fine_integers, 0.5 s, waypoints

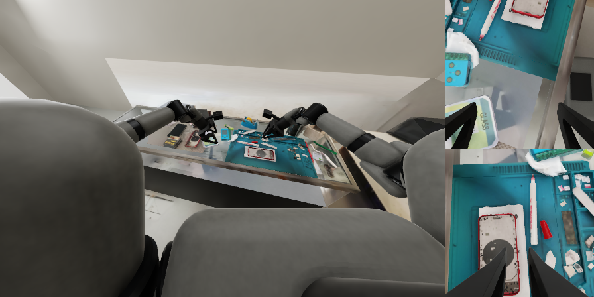R 579 -166 118, 17 56 -81, 96 -28 1, 22. L 564 97 121, 4 -59 -81, -100 -6 -1, 80. Base. Camera 63 59 544, 70 0 -71, 0 -100 0
57899,-16628,11762,-21458,-16069,-7067,2171,56388,9674,12104,19180,-18172,6329,8035,0,0,0

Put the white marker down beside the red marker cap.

57540,-17065,11903,-21458,-16069,-7067,2299,56421,9743,12038,19178,-18177,6347,8174,0,0,-2
